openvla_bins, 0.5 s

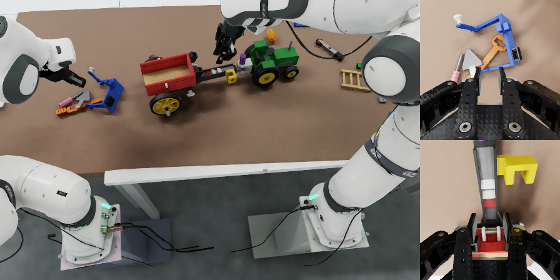R 29 -291 1002, -33 49 80, 22 87 -44, 39. L -426 -186 924, 7 12 99, 89 45 -12, 26. Camera 914, 0 -44 -90

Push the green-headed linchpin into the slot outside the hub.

181 115 118 127 140 133 115 84 132 155 117 149 152 77
